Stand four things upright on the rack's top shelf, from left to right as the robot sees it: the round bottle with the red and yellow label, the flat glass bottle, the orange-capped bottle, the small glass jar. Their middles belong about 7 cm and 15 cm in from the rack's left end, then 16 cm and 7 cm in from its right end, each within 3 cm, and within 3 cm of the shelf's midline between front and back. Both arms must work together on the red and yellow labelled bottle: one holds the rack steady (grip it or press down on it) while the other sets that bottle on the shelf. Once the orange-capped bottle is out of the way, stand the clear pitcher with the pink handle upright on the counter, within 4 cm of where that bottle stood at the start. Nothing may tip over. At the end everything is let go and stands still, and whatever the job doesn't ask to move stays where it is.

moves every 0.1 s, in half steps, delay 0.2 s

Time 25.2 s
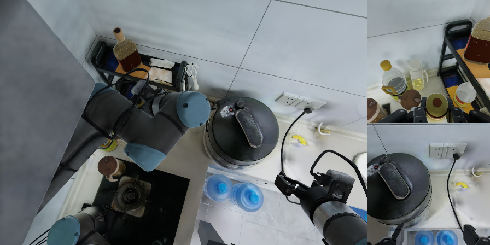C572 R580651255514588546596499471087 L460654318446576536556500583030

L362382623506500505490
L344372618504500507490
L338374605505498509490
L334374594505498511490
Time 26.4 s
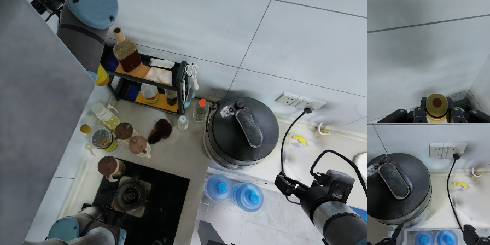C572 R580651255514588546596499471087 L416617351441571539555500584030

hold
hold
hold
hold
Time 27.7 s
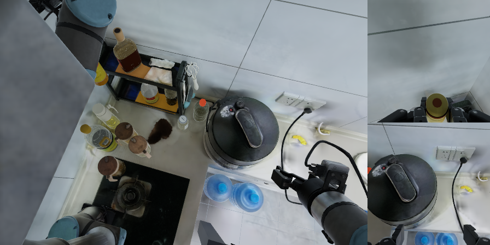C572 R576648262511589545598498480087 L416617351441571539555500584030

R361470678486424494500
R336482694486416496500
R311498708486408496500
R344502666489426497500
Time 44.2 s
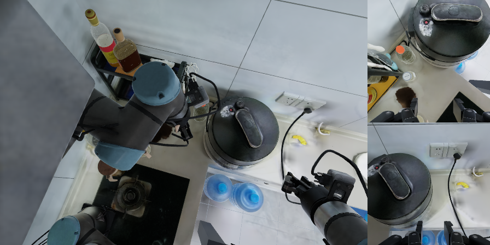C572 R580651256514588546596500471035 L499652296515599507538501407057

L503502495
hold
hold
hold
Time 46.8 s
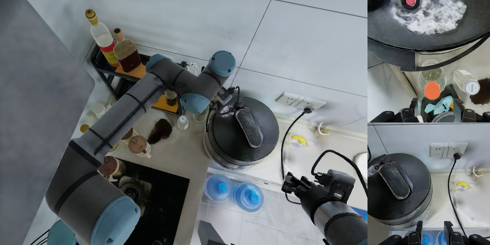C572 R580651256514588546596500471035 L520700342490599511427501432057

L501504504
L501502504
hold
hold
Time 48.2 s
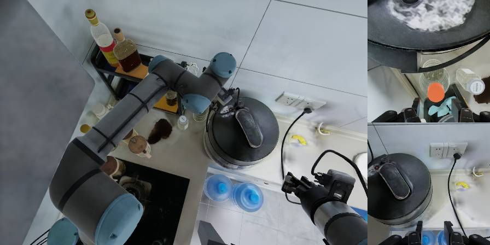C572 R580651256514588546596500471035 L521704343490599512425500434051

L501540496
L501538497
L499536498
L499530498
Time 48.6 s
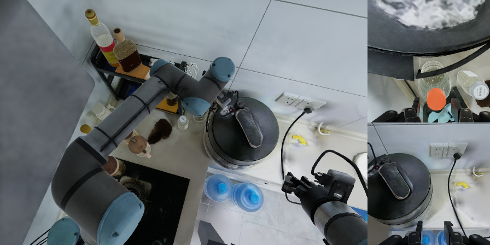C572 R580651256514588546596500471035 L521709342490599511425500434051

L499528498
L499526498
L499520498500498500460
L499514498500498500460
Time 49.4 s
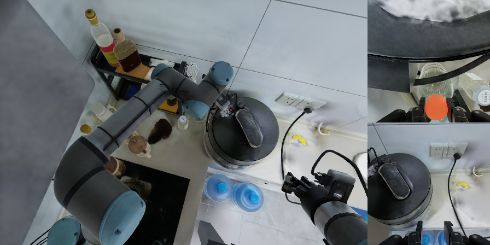C572 R580651256514588546596500471035 L522714342490599511425500434033

L499504496500500500470
L497504497500500500470
L499498496
L499490496
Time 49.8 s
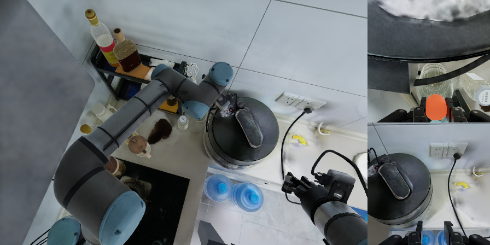C572 R580651256514588546596500471035 L522714342490599512425501434031

L499482498
L499472498
L500464500
L501456502
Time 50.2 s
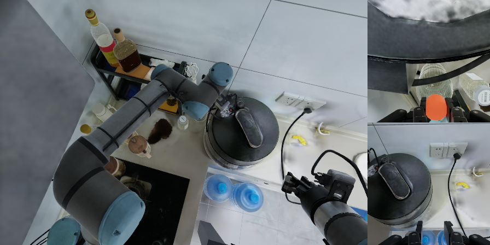C572 R580651256514588546596500471035 L521714342490599512425500434031

L501452502
L500452500
L500460500
L500470500
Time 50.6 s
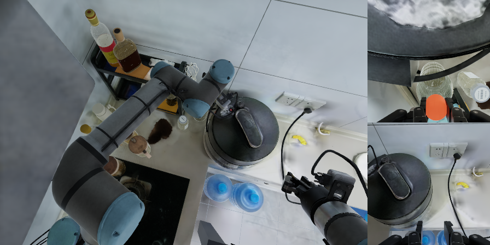C572 R580651256514588546596500471035 L521710342490599511425500434031

L500480500
L501486502
L501488502
L501490502
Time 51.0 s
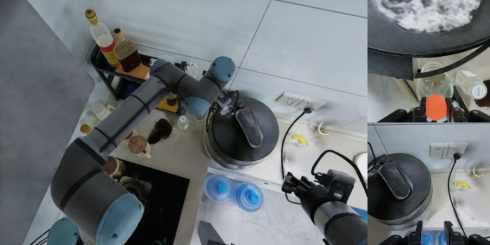C572 R580651256514588546596500471035 L521707342490599511425500434031

L501492502
hold
hold
hold
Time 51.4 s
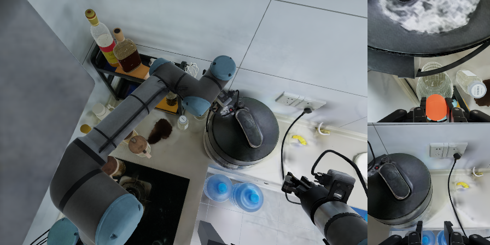C572 R580651256514588546596500471035 L521706342490599512425500434031

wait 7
L499496498498502501490
L494478494498508501490
L488448487498518501490
L479408479498528501490
L470368470497540499490
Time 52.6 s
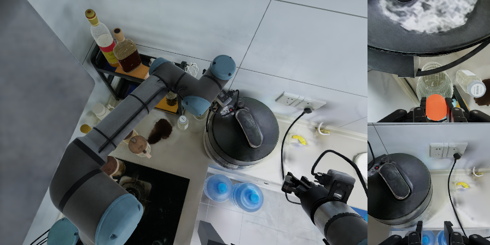C572 R580651256514588546596500471035 L521705342490599511424500435031

L459336456497552499490
L449308443497562499490
L438288429497570499490
L428276416499576498490
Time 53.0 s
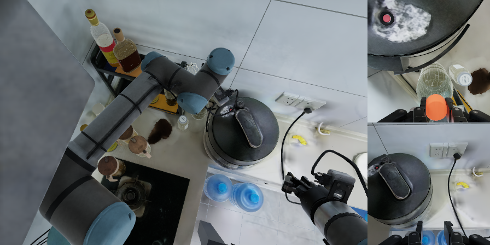C572 R580651256514588546596500471035 L518691338492599512415499447031

L420272404499578498490
L436324422499560498490
L431328413501562497490
L428332405501562497490
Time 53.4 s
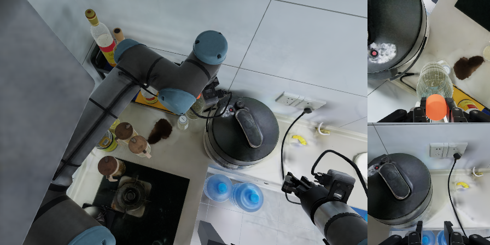C572 R580651256514588546596500471035 L510666329496599513403499475031

L420328393502566499490
L416330386504568499490
L419342387504564499490
L425364396504558499490
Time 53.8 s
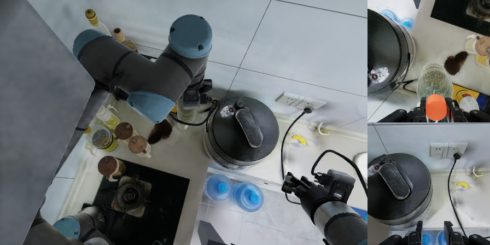C572 R580651256514588546596500471035 L501646319500599513400500501031

L438390410504548499490
L453420431502534499490
L469448455502522499490
L481468472502512499490
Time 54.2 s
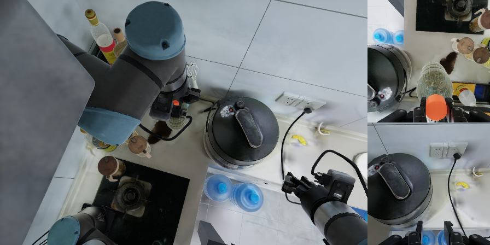C572 R580651256514588546596500471035 L493629306504599514403500525031

L489482485502506499490
L495490491
L498494494
L499498498
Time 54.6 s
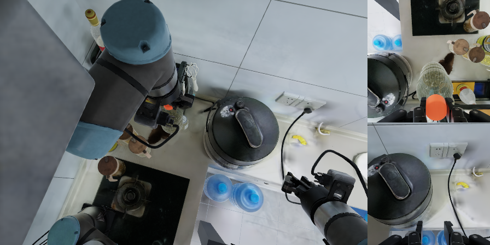C572 R580651256514588546596500471035 L490624302505599514405500532031

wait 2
L492500536500496500490
L470504625500484500490
L425514737500470500490
L429514721498472501490
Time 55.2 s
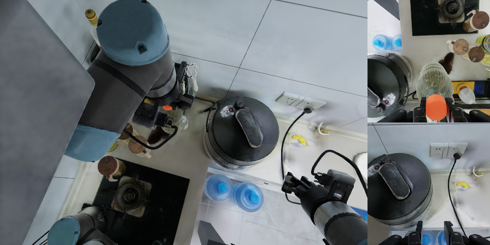C572 R580651256514588546596500471035 L489624303505599515405500532031

L382530786498462501490
L403526719498472501490
L370536742500468500490
L399530678500476500490
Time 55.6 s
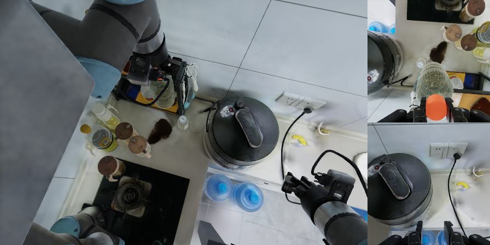C572 R580651256514588546596500471035 L481625329503599515402500520031

L401530659500478500490
L429522608500484500490
L453514569500490500490
L473510540
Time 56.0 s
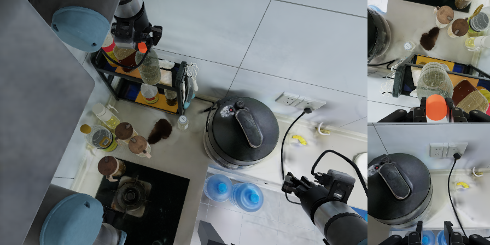C572 R580651256514588546596500471035 L468629353502599515400500509031

L486506521
L493504511
L498502507
L499502504
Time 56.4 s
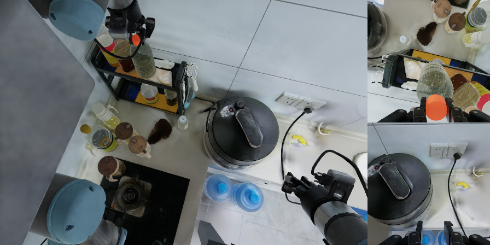C572 R580651256514588546596500471035 L464630359501599515400500506031

hold
hold
hold
hold
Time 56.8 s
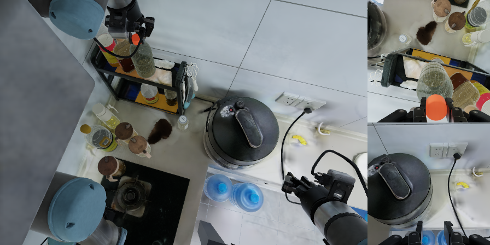C572 R580651256514588546596500471035 L463630360501599515400500506031

hold
L502500508
L506500519
L506506527
L508510533
L508520531
L507528529
L505534524
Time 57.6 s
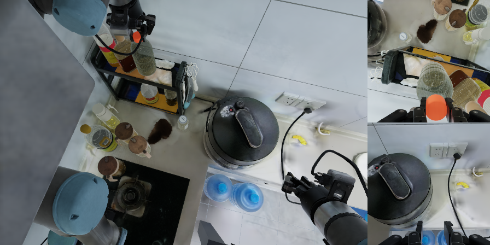C572 R580651256514588546596500471035 L464631363501599516400500506031

L503538518
L504540511
L502540506
L501534502
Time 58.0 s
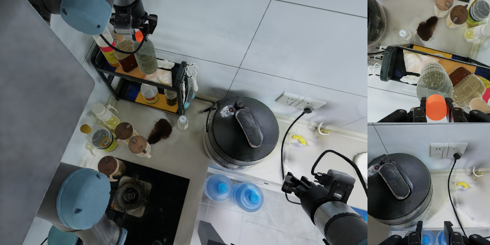C572 R580651256514588546596500471035 L465634366501599516400500506031

L499528498
L499522498
L499518498
L499512498
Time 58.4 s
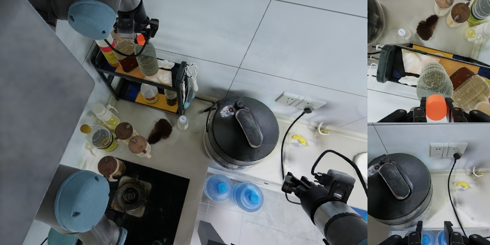C572 R580651256514588546596500471035 L465639367501599515400500506031

L499508498
L499504498500500500520
L499502498500500500520
L499500498500500500520
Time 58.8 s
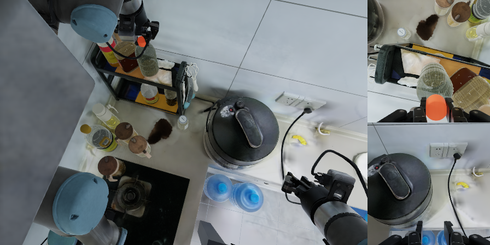C572 R580651256514588546596500471035 L465641367501599515400500506031

L499500498500500500520
L499490496500500500513
L498478494
L498468488
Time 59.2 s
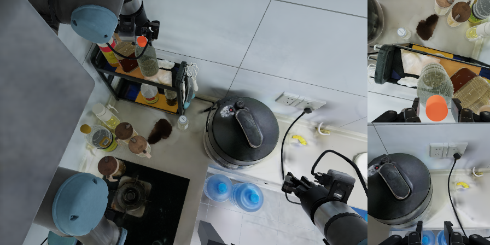C572 R580651256514588546596500471035 L465641367501599515400500506051

L499460484
L499462477
L499464471
L499468469
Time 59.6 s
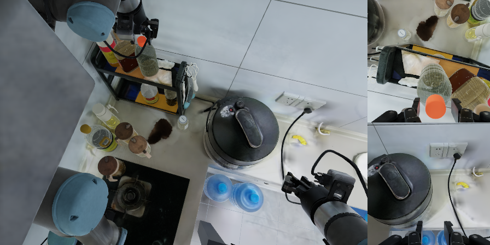C572 R580651256514588546596500471035 L465638365501599515400500506051

L499472469
L500476473
L499482477
L500486479
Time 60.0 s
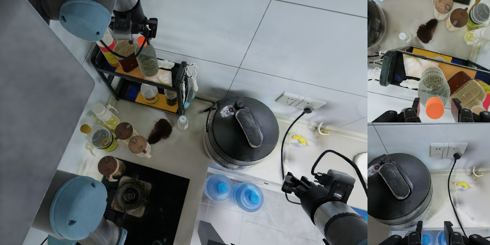C572 R580651256514588546596500471035 L464634362501599515400500506051

L500488481
L500490481
L499492484
L499492484
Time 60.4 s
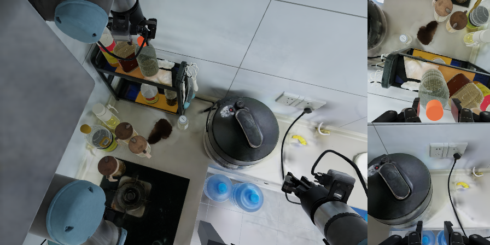C572 R580651256514588546596500471035 L464632360501599516400500506051

L500494485
L500494487
L501494489
L499494490
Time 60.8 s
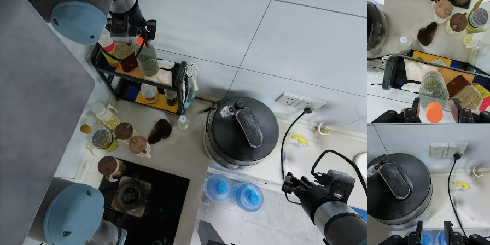C572 R580651256514588546596500471035 L464631358501599515400500506051

L500496492
L500496492
L500496492
L500496492
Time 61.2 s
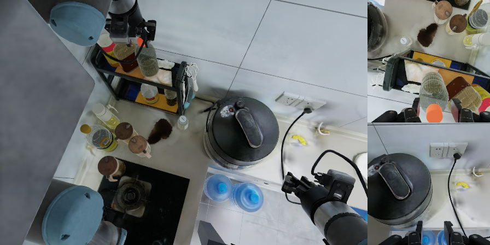C572 R580651256514588546596500471035 L464631357501599516400500506051

L500496492
L500496492
L501496491
L501496491
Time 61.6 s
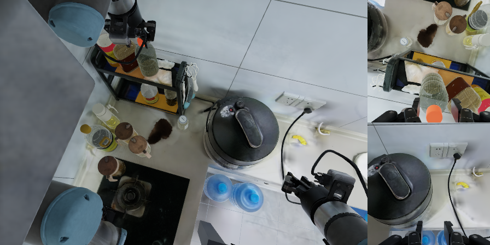C572 R580651256514588546596500471035 L464630356501599516400500506051

L501496491
L500496492
L500496494
L499498496
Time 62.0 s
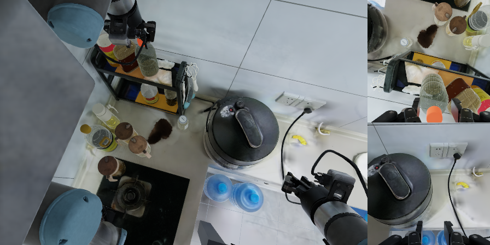C572 R580651256514588546596500471035 L464630355501599516400500506051

L499498496
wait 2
L501500496500498500500
L503504482497490499500
L506510465495480497500
L509520443492468494500
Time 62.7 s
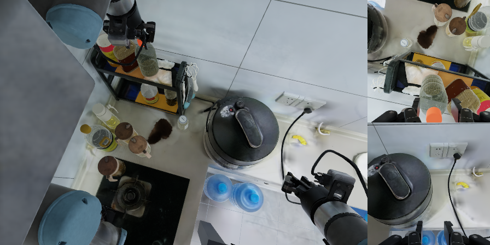C572 R580651256514588546596500471035 L464630354501599515400500506051

L510528419489456491500
L511538396486444490500
L512546377486434488500
L511556362484428488500
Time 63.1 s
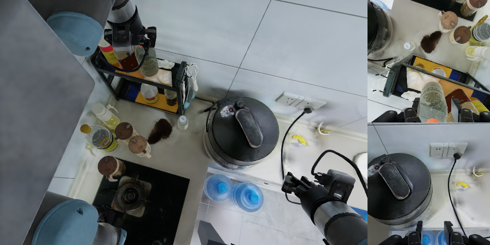C572 R580651256514588546596500471035 L465632348501599513400502494051

L510564350482422491500
L506570345481420491500
L504574344481420493500
L500576347481424493500
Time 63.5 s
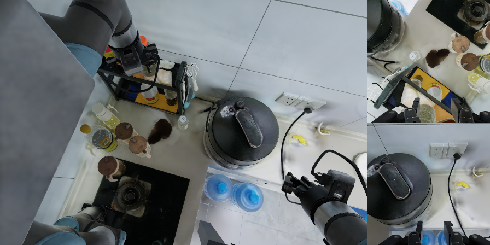C572 R580651256514588546596500471035 L466638332503600507406505465051

L499574358482430495500
L498568373484438497500
L498558394487448498500
L498544421489462499500
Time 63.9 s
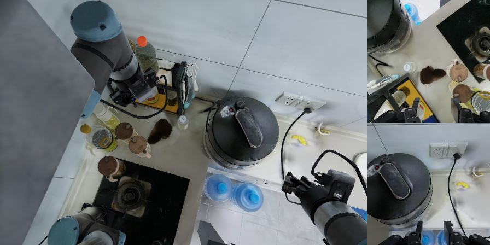C572 R580651256514588546596500471035 L466646313505600500422504437051

L499528450494474500500
L500516473496486501500
L500508487498492501500
L501504496
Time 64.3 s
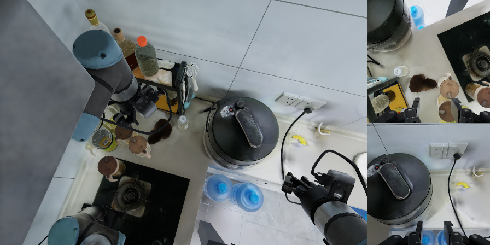C572 R580651256514588546596500471035 L466652303505600496435501424051

hold
hold
hold
hold
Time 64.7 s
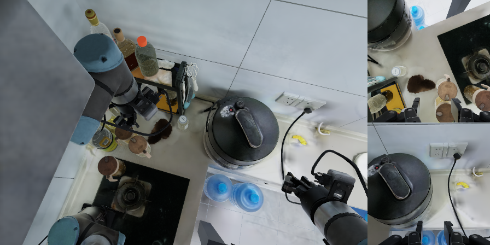C572 R580651256514588546596500471035 L466653302505600496437500422051

L501502502
L504508507502496499500
L509518514502490499500
L516528524504482499500
L521542535506474498500
L528554544508464498500
L535566552510456497500
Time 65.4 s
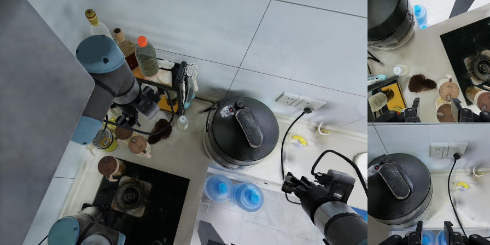C572 R580651256514588546596500471035 L467655303506600497440501420051

L539576559510450497500
L544586562511444495500
L548594565513438494500
L551600564512432492500
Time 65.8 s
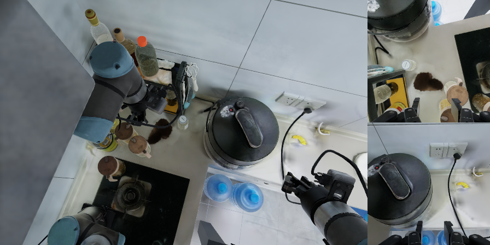C572 R580651256514588546596500471035 L471662309507600502454505411051

L553606563513428489500
L556610560512424486500
L557614555514422483500
L557616549513420481500
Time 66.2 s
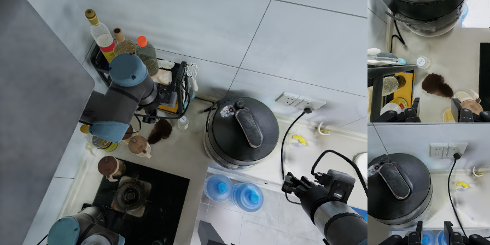C572 R580651256514588546596500471035 L477673317509599509480511403051

L555616541512420477500
L553614536511420476500
L551612528511420474500
L546608521510420472500
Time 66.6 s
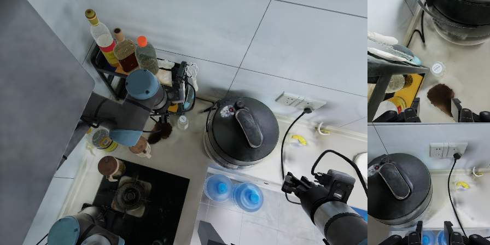C572 R580651256514588546596500471035 L483687323512598518514517402051

L544604513509422470500
L540598508509426468500
L536590501507430468500
L532584496505434469500
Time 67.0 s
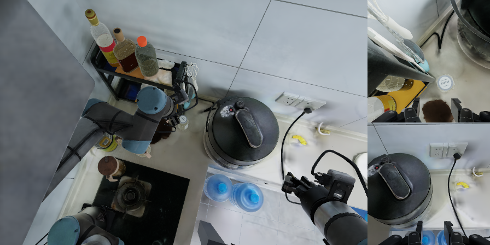C572 R580651256514588546596500471035 L489700326515595527547517414051

L529576493505438469500
L524568490503444470500
L521560487502450472500
L517550486502456474500
